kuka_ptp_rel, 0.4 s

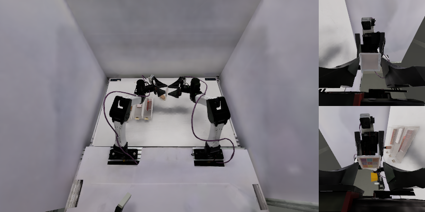R joints 13 114 70 38 -61 85, 419 -37 227, 27 96 -5, -1 -5 -100, 82. L joints -18 122 75 50 57 -93, 430 -4 230, 26 -96 4, -1 3 100, 71. Camera -196 25 966, 54 2 -84, 0 -100 -2

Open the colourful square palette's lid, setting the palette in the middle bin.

R: PTP_REL {A1 -0.04, A2 0.14, A3 0.33, A4 -0.11, A5 -0.01, A6 0.00}
R: GRIP(82.1)
L: GRIP(29.3)
